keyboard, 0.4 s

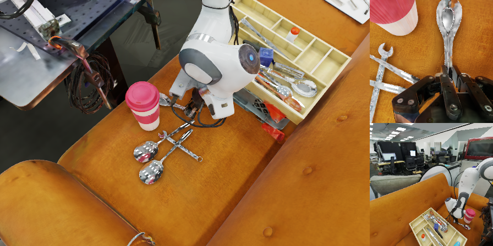R 5 706 417, -39 91 17, 40 0 92, 14. Camera 730, -1 89 46, 100 1 0

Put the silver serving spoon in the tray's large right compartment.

> r35 x14
